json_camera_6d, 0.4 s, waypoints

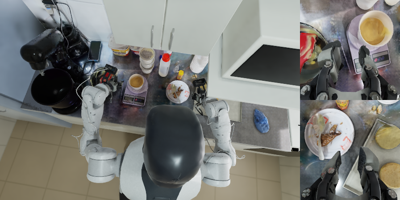R 291 -50 1074, -22 -40 89, 96 -25 13, 33. L -192 -116 1046, 37 -38 84, 91 35 -24, 31. Camera 1118, 1 -30 -95
{"right": {"position": [0.291, -0.050, 1.074], "rotation": [-0.173, -0.883, -0.436, 0.960, -0.250, 0.125], "gripper": 0.033}, "left": {"position": [-0.192, -0.116, 1.046], "rotation": [0.202, -0.855, -0.478, 0.906, 0.348, -0.241], "gripper": 0.031}}

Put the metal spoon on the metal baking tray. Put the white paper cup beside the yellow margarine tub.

{"right": {"position": [0.202, -0.014, 1.099], "rotation": [-0.326, -0.943, -0.066, 0.936, -0.332, 0.115], "gripper": 0.032}, "left": {"position": [-0.151, -0.118, 1.064], "rotation": [0.282, -0.911, -0.301, 0.882, 0.369, -0.292], "gripper": 0.030}}
